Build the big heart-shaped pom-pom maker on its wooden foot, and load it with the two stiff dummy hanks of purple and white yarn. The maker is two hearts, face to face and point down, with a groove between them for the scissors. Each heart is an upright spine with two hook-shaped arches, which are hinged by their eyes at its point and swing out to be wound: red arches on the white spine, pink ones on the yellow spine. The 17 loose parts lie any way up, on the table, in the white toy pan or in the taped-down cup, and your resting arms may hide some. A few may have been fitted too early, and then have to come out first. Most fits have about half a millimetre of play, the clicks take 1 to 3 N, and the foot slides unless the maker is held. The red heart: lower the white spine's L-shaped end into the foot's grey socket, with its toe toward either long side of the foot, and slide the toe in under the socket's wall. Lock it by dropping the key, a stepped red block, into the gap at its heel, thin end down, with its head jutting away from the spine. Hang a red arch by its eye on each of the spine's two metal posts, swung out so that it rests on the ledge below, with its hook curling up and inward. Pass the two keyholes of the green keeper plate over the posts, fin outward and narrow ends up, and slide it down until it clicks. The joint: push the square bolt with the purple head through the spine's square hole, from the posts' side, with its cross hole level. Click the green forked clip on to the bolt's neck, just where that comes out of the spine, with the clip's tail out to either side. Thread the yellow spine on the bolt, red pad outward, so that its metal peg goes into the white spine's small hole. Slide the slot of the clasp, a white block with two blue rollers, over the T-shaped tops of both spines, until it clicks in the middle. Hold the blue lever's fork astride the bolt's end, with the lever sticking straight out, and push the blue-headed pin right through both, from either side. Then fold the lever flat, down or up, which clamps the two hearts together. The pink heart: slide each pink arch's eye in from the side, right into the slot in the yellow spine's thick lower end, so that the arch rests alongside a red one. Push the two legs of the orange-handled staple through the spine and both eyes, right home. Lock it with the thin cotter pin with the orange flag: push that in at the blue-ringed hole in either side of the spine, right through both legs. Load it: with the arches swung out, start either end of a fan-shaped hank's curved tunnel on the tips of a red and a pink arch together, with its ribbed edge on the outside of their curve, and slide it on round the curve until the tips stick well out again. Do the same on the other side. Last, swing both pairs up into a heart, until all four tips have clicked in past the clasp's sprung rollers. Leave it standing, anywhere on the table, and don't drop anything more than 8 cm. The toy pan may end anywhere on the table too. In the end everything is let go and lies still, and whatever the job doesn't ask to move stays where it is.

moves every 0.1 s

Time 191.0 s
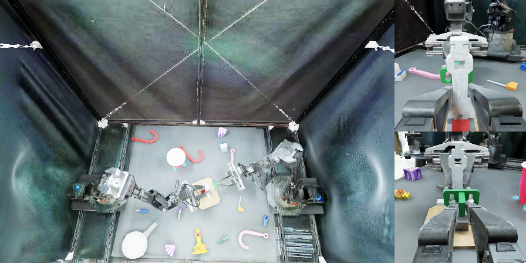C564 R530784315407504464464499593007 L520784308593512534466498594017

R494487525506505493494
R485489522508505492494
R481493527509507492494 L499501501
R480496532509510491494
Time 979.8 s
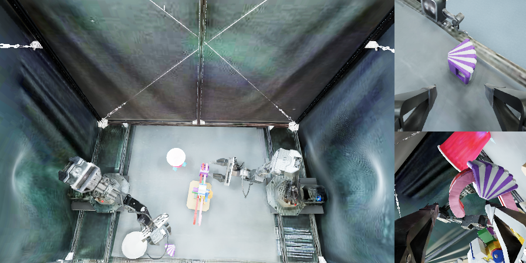C564 R520782335402504520489573432060 L467799250541574446579500561060

L505497496
L505497496
L504496495
L504496496
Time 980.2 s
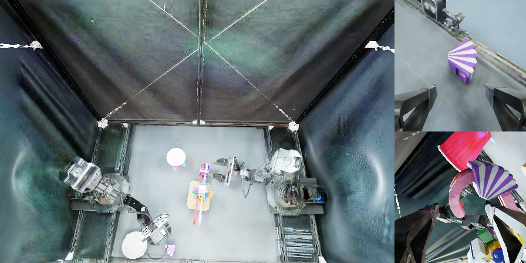C564 R520782335402504520489573432060 L467799250541574446579500561060

L505496496
L504496496
L505495496
L505496496
L505496496
L505496496
L504496496
L505495495
L504496495
L504496496
L510501490
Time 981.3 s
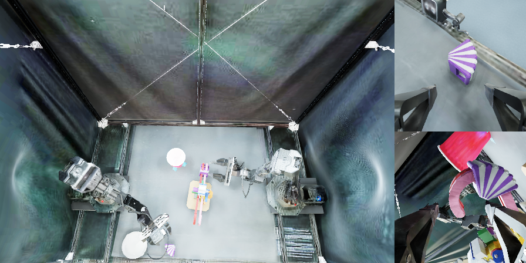C564 R520782335402504520489573432060 L467799250542573446579500561060

L516507483
L518509479
L517507481
L515504483
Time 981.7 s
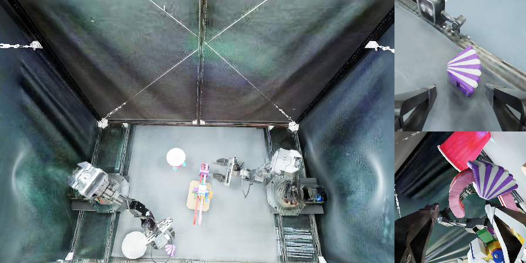C564 R520782335402504520489573432060 L472804245541574447579500561060

L513504485
L510503488
L508502489
L508502490
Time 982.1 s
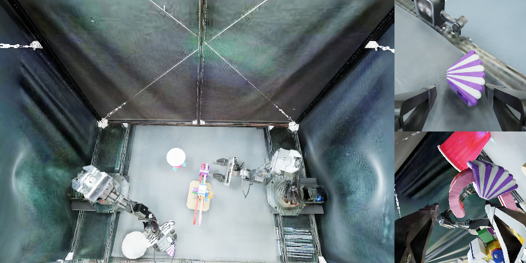C564 R520782335402504520489573432060 L474806242541574447579500561060

L508501490
L507501490
L506501490
L505498491
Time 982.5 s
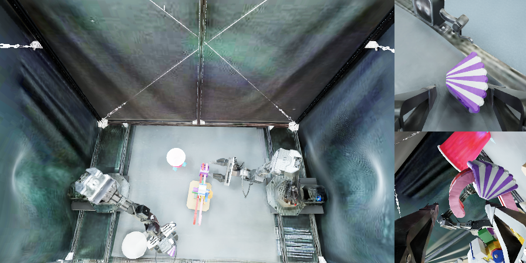C564 R520782335402504520489573432060 L475809241541574447579500562060

L504496492
L505494494
L504495494
L503495494
L503495494
L503495494
L504494493
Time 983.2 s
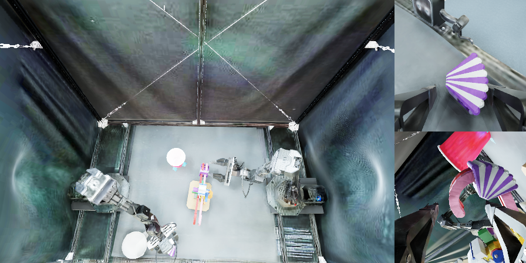C564 R520782335402504520489573432060 L476809241541574447579500562060

L503495494
L503495494
L503495494
L503495494
L503495494
L503496494
L503495494
L503495494
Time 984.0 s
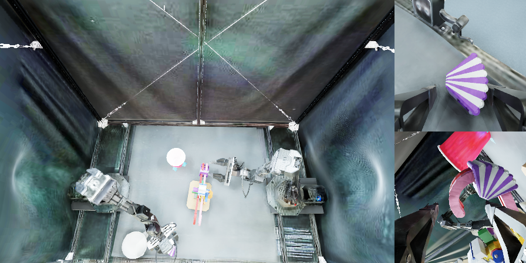C564 R520782335402504520489573432060 L476809241541574447579500562060

L503495494499501498460
L504495495499501498460
L503495495499501499460
L503495495499500499460
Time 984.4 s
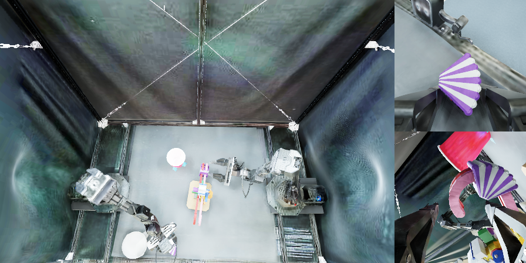C564 R520782335402504520489573432060 L476809241541574447579500561044

L504495495499500499460
L503495495499500499460
L503495495
L503495495
L503495495
L503495495
L503495494
L503496495
L503495495
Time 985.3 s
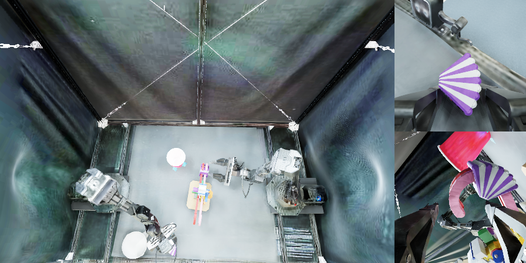C564 R520782335402504520489573432060 L476808240541574447579500561044

L503496496
L503496497
L503496496
L502496496
L502496496
L503496497
L503496497
L503496496
L503496496
L503496497
L503496497
L503496497
L503484497
L503473497
L505464496499501497490
L505462496499502496490
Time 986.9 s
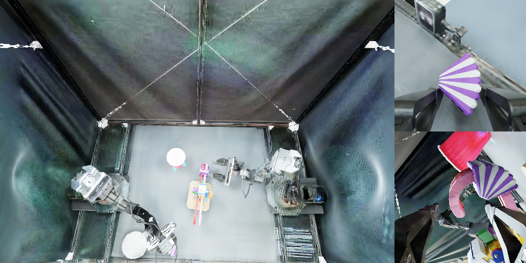C564 R520782335402504520489573432060 L475802240541574447578502563044

L511460497499502493490
L519456496498501491490
L522458497498500491490
L526460502498498490490
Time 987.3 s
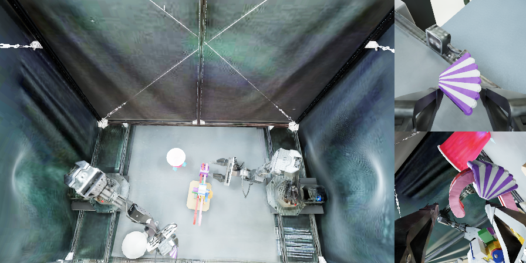C564 R520782335402504520489573432060 L479791239545571445579498562043

L531461507498496489490
L536460511498494488490
L528469508498495491490
L527469510499494491490
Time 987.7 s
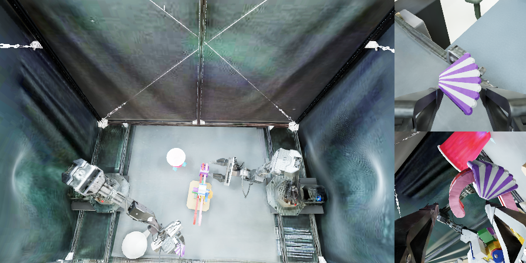C564 R520782335402504520489573432060 L487783241553566447576491565043

L531466513499493489490
L536460516499492487490
L528468513498494491490
L526468514499494490490
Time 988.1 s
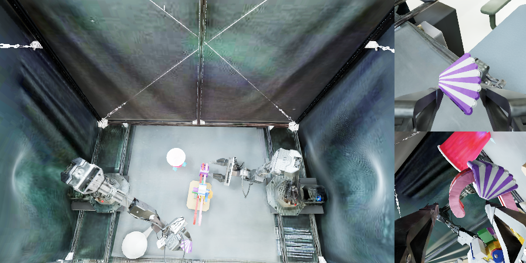C564 R520782335402504520489573432060 L495775245562561450571484569043

L528466517499493489490
L533460520499491488490
L526467517499493491490
L524467517499493490490
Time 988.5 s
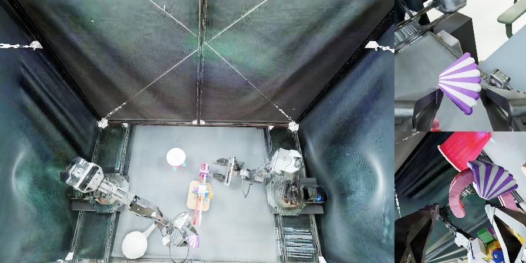C564 R520782335402504520489573432060 L503768250571555455564477573043

L526465521500492489490
L530460525500491488490
L522468520500493491490
L521467522500492491490
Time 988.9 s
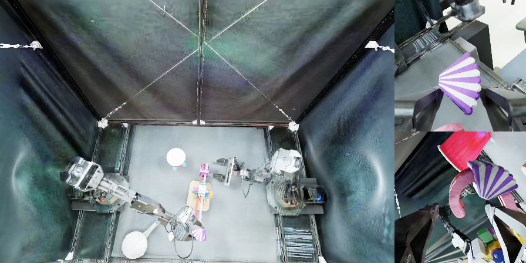C564 R520782335402504520489573432060 L510761256578549462556471577043

L523464525500491490490
L526460530501490489490
L520466524501492491490
L518466525501492492490
